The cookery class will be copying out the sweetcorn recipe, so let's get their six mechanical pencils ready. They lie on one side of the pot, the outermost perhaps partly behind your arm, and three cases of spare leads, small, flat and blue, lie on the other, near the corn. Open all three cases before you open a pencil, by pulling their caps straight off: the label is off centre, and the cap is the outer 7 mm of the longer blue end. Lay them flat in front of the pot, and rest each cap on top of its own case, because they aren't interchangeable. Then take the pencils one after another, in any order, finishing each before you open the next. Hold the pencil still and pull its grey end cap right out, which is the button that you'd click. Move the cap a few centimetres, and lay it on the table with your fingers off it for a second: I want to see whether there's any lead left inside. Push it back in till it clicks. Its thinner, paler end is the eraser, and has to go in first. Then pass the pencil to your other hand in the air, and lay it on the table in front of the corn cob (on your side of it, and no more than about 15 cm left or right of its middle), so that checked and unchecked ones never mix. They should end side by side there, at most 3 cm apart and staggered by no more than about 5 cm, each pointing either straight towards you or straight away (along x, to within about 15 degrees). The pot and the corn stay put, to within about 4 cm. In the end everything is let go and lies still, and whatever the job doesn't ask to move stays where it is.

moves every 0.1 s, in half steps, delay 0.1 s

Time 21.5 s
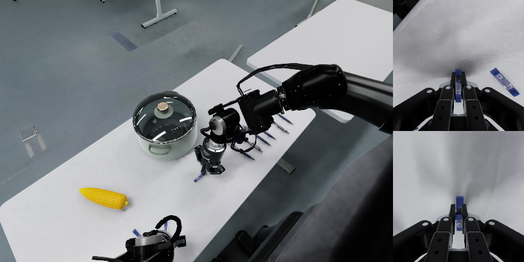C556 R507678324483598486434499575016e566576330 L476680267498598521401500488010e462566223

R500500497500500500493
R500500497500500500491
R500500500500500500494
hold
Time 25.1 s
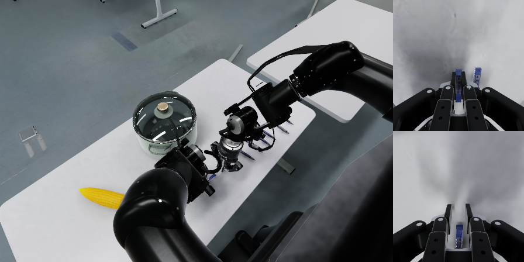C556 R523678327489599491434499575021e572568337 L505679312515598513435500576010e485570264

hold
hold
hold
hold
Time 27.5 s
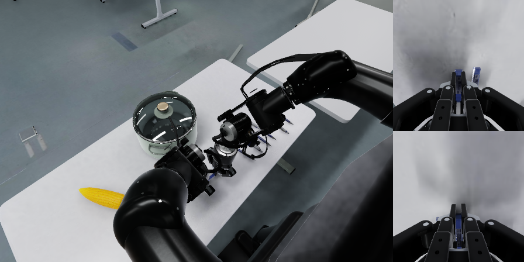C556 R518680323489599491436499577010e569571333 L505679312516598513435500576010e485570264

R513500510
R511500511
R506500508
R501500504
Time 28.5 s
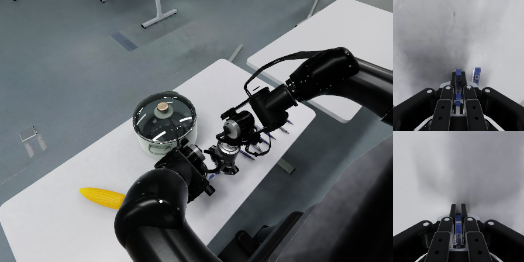C556 R521680325489599491436499577010e570570335 L505679312516598513435500576010e485570264

hold
hold
L499502499500500500514
L499502499500500500510
L499502499500500500507
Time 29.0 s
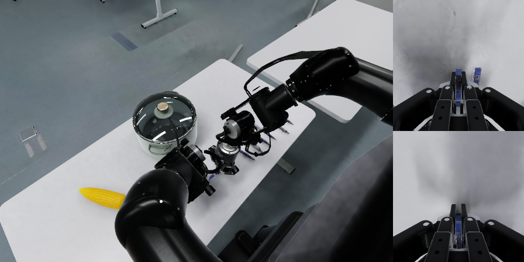C556 R521680325489599491436499577010e570570335 L505680312516598513435500576018e485570264

hold
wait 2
R499476499
R499452499
R473454485 L499478499501496501500
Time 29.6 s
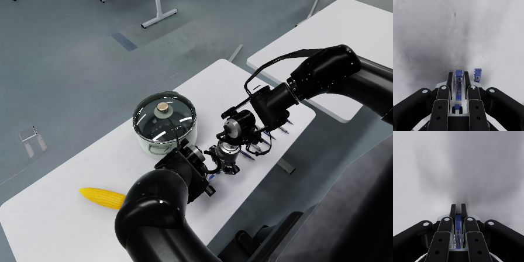C556 R521676324489599491436500577010e570569335 L505680312516598513435500576019e484569263

R453472468 L499456499501494501500
R456490459 L481446479500476500500
R467500468 L464448456500458500500e440462441
R484502482 L451468438501446499511e436478428
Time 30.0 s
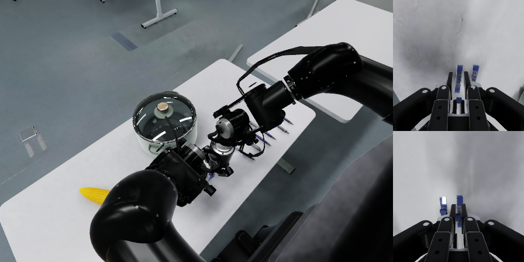C556 R513672320488599492436499577010e566566332 L501671307512598516423499564019e478564257

R494502489e487494487 L450486434501440499511
R501502496e490492490 L450498428499436499508
R496498499 L454500433500434497500
R497498497 L454500435500432497500e473492445
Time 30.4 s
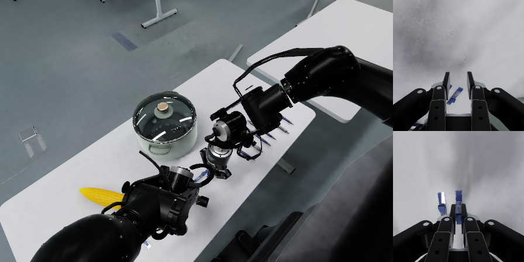C556 R513673319489599491436499577010e565566330 L491670294504598521403499522029e468562243

L456500437499432499500e480486452
L450498437499434501500
L454498435500434500500
L454500435500434497500
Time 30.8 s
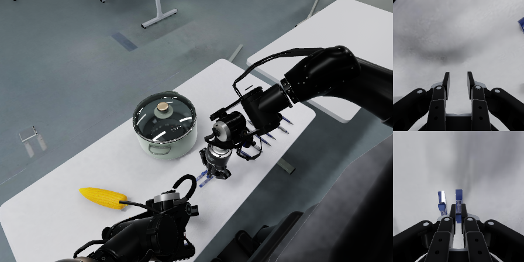C556 R512673318489599491436500577010e564566330 L481670281493598520404499473029e464562232

L454500435500436497500
L450500431500438500500e491488449
L450500428500440500500e494484449
L450504434500456500500
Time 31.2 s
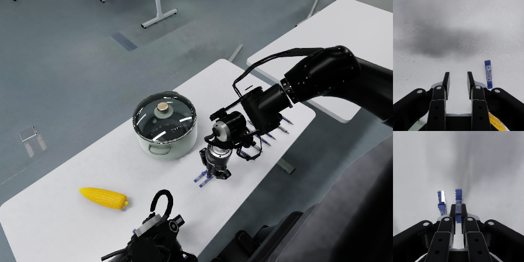C556 R512673318489599491436499577010e564566329 L471670267486598516426500433029e461561222

L456512442500468500500
L476522465499482499500
L490526485500494500500
Re494494494 L500516497
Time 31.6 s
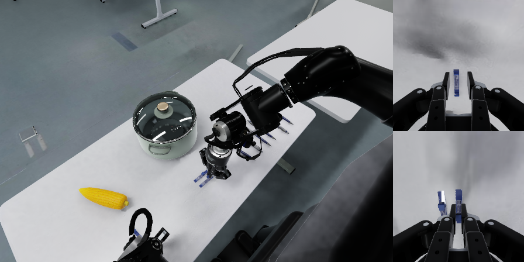C556 R512673318489599491436499577010e564566329 L465673260483598513436500423029e461561216

Re494494494 L503506500
hold
hold
hold
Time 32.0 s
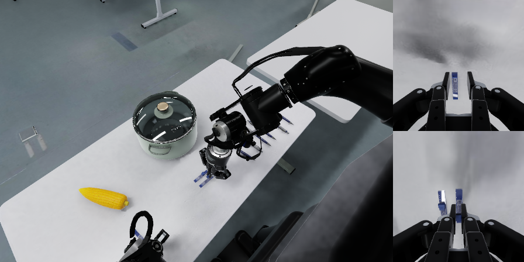C556 R512672318489599491436499577010e564565329 L465674259483598513436500423029e461562216

hold
hold
hold
hold
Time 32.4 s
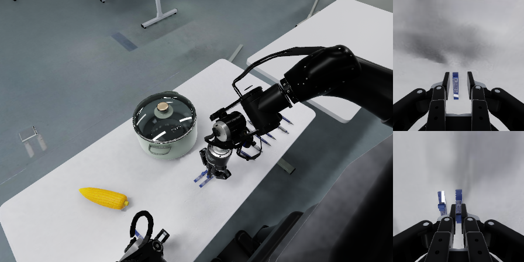C556 R513673318489599491436500577009e564566329 L465674259484598513436500423029e461562217

R501516501 L487506519
R501532501500498500491 L473510536
R504534499 L478522531
R507528496 L490532516
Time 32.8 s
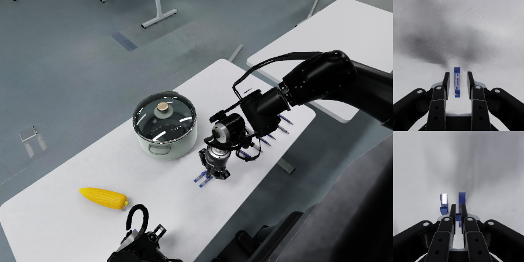C556 R512677319488599492435498576009e564569329 L462676264483598514436500423029e461564219

R506514497 L501526501
R504506499 L501514499
L499506499499500499471
L499502499499500499471e500508492
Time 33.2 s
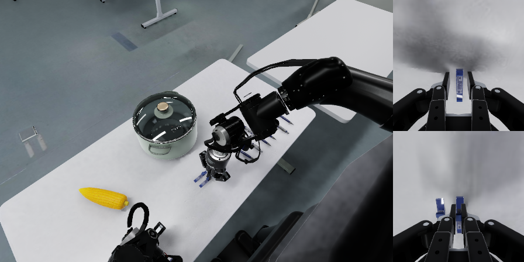C556 R512678319489599492436499576009e565572329 L462680265484598513436500423018e461567221

L500500500500500500482e500508492
L500500497500500500491
L500500497500500500491
L500500497500500500491
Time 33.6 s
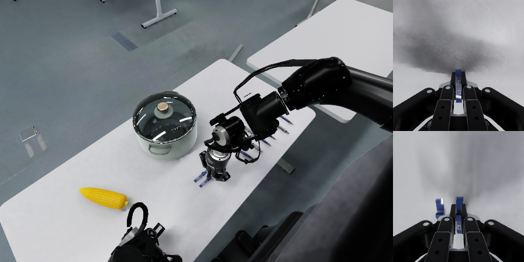C556 R513678319489599491436499576009e565572329 L462680265484598513436500423010e461567220

R500500500500498500514
hold
hold
R499500499500500500493
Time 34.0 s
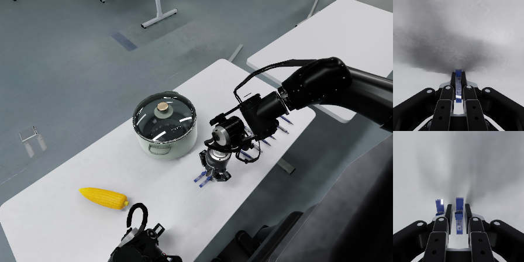C556 R513678319489599492435499576022e565572329 L462680264484598513436500423010e461567220

R499500499500500500491
R503500500499500499494
hold
hold
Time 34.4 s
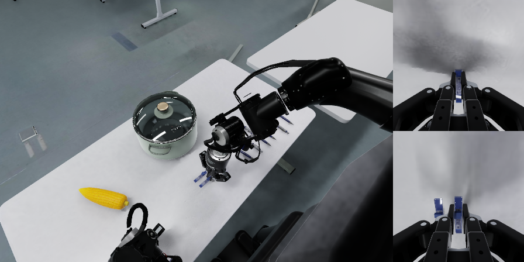C556 R513678318489599491435500576014e565572330 L462680264484598513436500423010e461567220

hold
R499486501500500500508
R500474500500500500508
R499470501500500500506
R499474504
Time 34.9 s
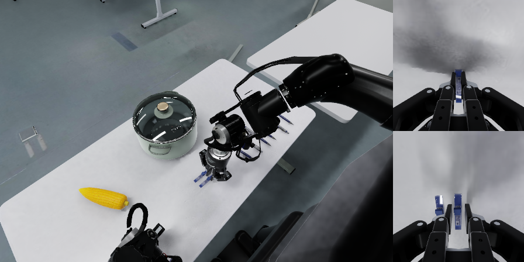C556 R513675318489599491435500576021e566570330 L462680264484598513436500423010e461567220

R500484503
R500494500
hold
hold
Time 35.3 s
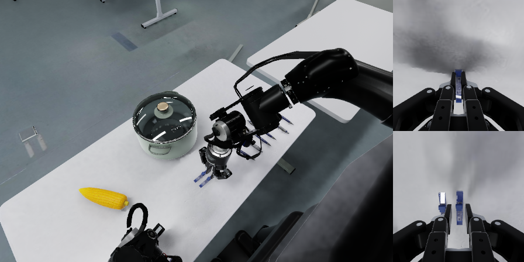C556 R513673319489599491435500576022e567568332 L462680264484598513436500423010e461566220

R525498503 L501478501500504500491
R551498508 L504456504499506501491
R574506519 L524454529501524501491
R581514523500500500500 L549462550503542500491
R555524515 L563480559501556499491
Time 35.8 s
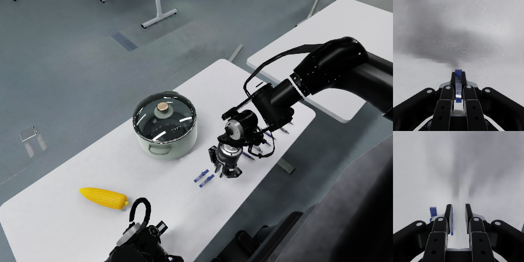C556 R525674321489599491434499575022e572566337 L467672269486598515424500435010e461563222

R524530507e500506500 L566494559500562500491
R503520500e487502490 L566500556500564500491
R499506499 L564500555500566500491
R496498499 L560500553500568500491
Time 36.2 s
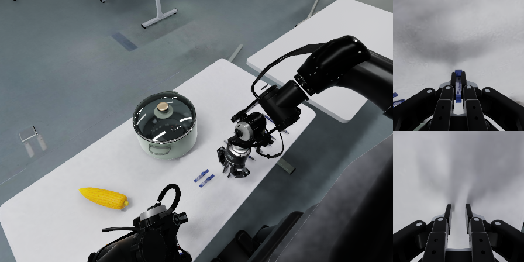C556 R528678322489599491434500576022e574567338 L480671280495598520403500476010e463562231

L560498553500568500491
L557498553500568500491
L557500553500568500491
L557500553501566501491e542484577
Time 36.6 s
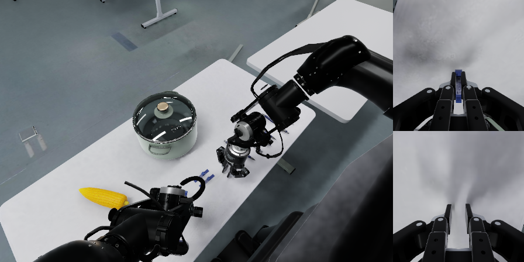C556 R528678322489599491435500576022e573566338 L492671290506598520403501526010e468561243

Re491492494 L561500555501564501491e549482582
Re490490493 L563500559500564503491
L566504562499560501491
L556518552500546500491
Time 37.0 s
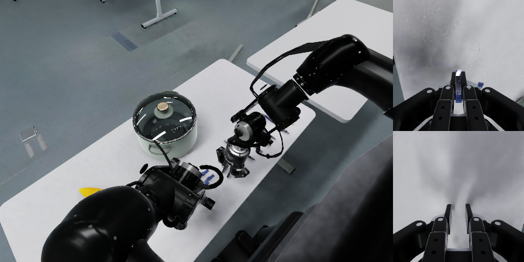C556 R528678322489599491434500575022e573565337 L504672301514598515425501566010e477561257

L544532541501534501491
L524538518500516500491
L513534504
L500520497
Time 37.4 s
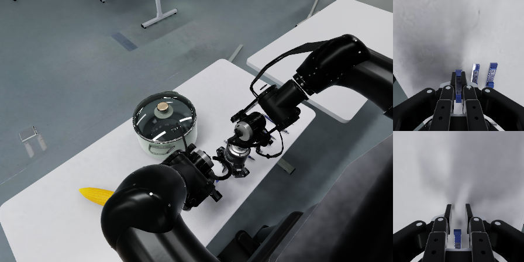C556 R528678322489599491434500576022e572565337 L510678307516598514434500576010e484565263

L501508499e497512497
Le496508496
hold
hold
